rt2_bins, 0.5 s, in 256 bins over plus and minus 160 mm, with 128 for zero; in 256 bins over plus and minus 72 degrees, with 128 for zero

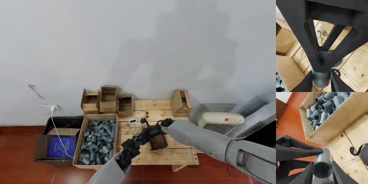R 438 50 223, -19 82 -55, 67 -30 -68, 27. L 420 75 211, 65 -25 -72, -68 -62 -39, 26. Base. Camera 159 60 1084, 60 -1 -80, 0 -100 1

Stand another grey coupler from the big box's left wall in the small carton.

0 128 124 124 123 128 125 206 121 131 138 128 127 128 137 128 128 128
